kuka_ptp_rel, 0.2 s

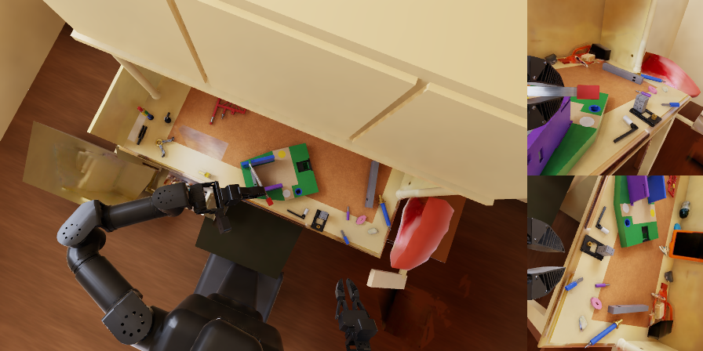R joints -39 -149 76 -161 -86 -8 3, 275 -314 203, 71 28 -65, 36 -93 0, 18. L joints -70 71 -84 -122 -5 -2 -17, 459 69 161, 46 -77 -45, -42 26 -87, 12. Camera 413 46 1126, 11 4 -99, 38 -93 0

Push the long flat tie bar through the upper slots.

R: GRIP(19.1)
L: PTP_REL {A1 -0.44, A2 -1.11, A3 -0.19, A4 1.75, A5 -2.44, A6 -3.10, A7 0.11}
L: GRIP(0.0)
